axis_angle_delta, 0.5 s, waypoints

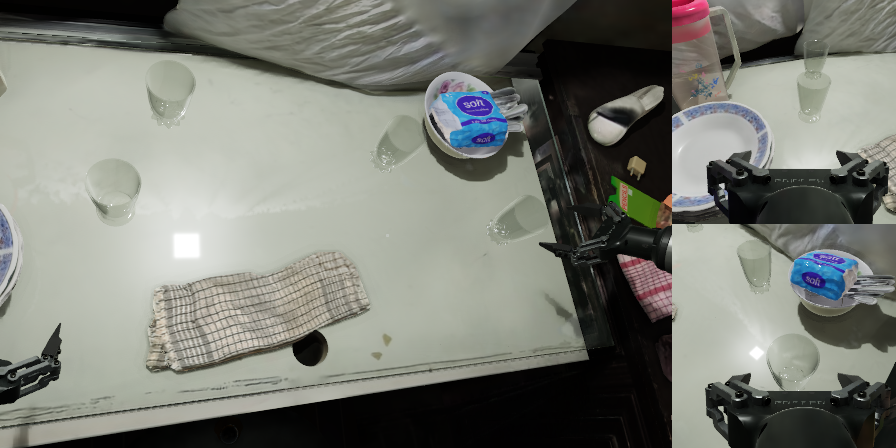R 408 -487 126, 48 41 -78, 64 -76 -1, 102. L 292 334 138, 77 -22 -60, -27 -96 1, 102. Camera 148 198 868, 31 -34 -89, -11 -94 32

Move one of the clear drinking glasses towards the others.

right position: 2.8 2.4 -4.2; rotation: -0.30 -0.84 -0.46 0.2
